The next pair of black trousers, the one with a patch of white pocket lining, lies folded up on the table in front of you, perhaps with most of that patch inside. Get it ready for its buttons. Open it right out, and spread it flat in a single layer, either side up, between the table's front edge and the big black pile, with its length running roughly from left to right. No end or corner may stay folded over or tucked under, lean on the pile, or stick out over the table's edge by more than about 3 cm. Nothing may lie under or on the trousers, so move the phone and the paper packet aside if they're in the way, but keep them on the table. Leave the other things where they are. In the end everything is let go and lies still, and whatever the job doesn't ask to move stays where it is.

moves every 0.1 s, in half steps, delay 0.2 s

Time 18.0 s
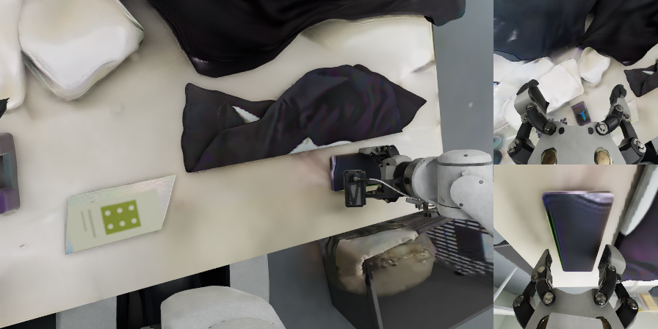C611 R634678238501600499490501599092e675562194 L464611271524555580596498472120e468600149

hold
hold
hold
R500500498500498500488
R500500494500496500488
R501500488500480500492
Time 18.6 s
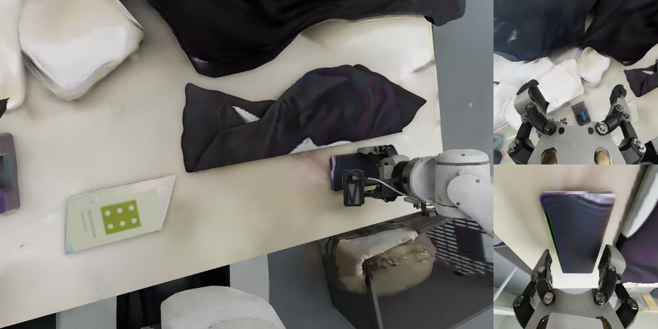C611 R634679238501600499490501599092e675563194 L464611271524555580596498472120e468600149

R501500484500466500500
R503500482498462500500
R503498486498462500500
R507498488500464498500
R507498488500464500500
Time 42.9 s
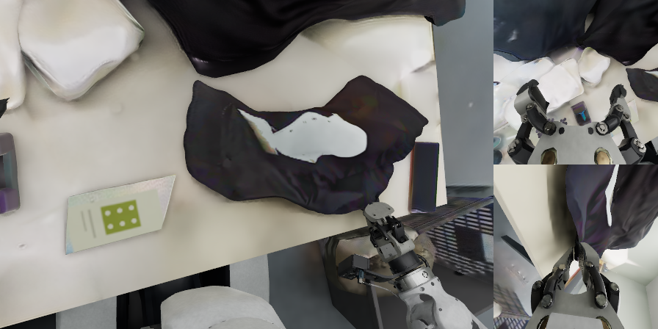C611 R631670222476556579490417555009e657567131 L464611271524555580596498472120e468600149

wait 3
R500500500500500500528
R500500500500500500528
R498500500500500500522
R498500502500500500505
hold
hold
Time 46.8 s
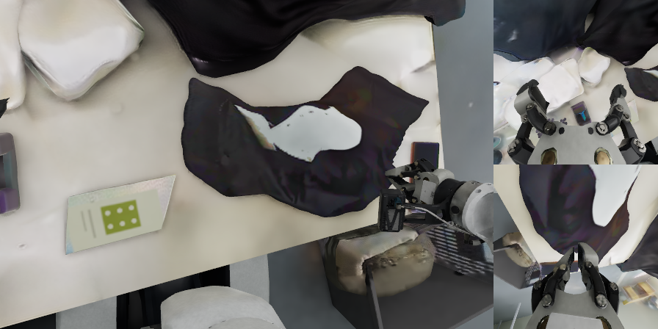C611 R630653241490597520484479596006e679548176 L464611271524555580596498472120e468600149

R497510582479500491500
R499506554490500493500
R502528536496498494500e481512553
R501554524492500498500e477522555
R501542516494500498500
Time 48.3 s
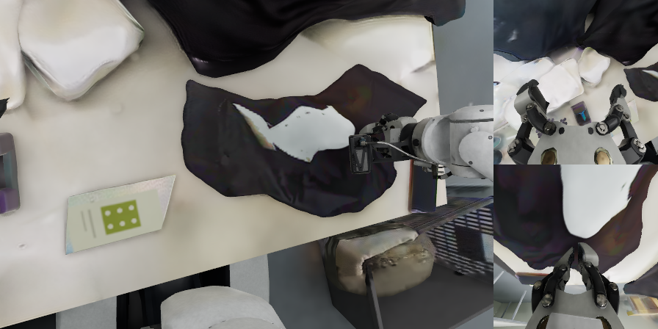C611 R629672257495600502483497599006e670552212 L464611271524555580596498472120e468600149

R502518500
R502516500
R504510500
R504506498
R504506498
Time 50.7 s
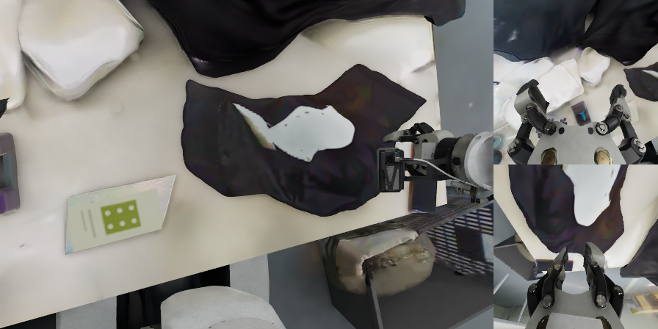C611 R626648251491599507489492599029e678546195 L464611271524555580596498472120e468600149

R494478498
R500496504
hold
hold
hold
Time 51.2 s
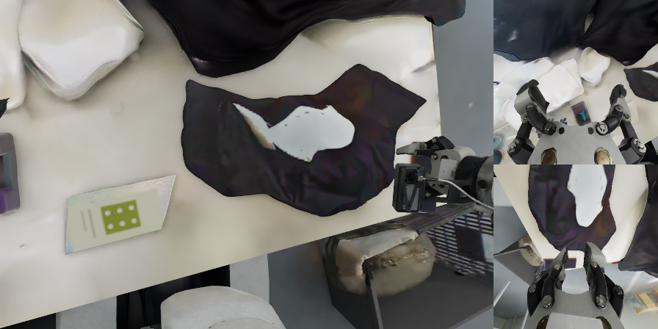C611 R623638247487598512493487599029e680547182 L464611271524555580596498472120e468600149

hold
hold
hold
hold
hold
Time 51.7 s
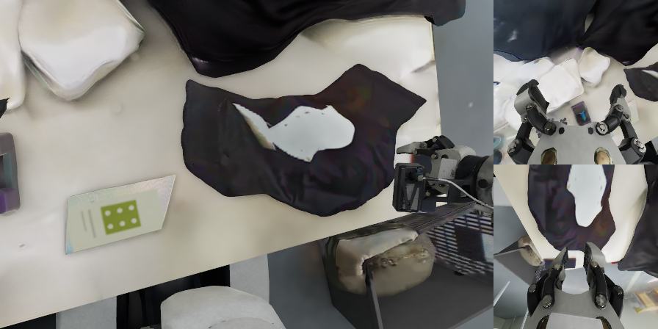C611 R623638247487598512493487599029e680547183 L464611271524555580596498472120e468600149

hold
hold
hold
hold
hold
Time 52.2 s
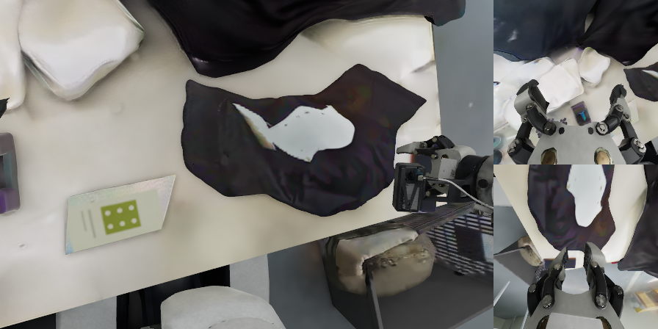C611 R623638247487598512493487599029e680547183 L464611271524555580596498472120e468600149

done
